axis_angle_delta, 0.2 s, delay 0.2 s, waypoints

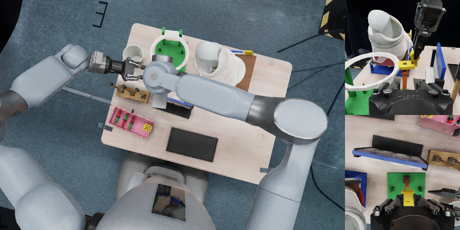R 443 108 203, 18 2 -98, -15 99 0, 20. L 455 171 169, 14 -90 -41, -99 -15 0, 28. Camera 273 36 1138, 4 1 -100, 26 -97 0

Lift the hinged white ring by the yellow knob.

right position: -0.2 -0.1 -1.2; rotation: 0.34 -0.28 0.90 0.5; gripper: 0.0
left position: 0.0 0.0 0.0; rotation: -0.35 0.94 0.04 0.4; gripper: 2.8
